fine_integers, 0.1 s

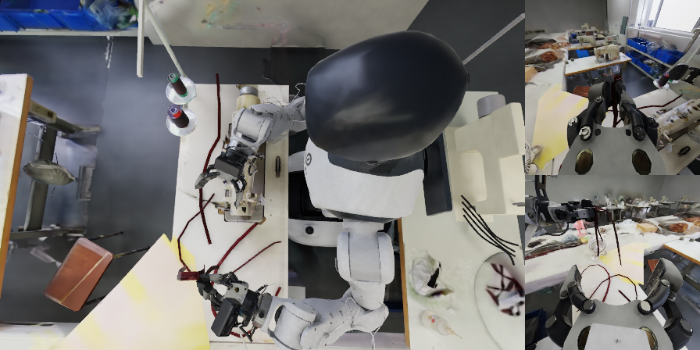R 385 112 486, 41 91 -1, 91 -41 0, 120. L 396 312 534, 92 -39 -1, -39 -92 1, 2. Camera 250 168 1202, 0 -18 -98, -100 -2 0
38461,11214,48633,-15190,-9864,-15061,12020,39554,31241,53357,20118,-3984,19772,250

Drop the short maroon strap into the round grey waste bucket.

39666,14317,48666,-15189,-9736,-15143,12020,40340,30150,56134,18991,-4100,20481,0
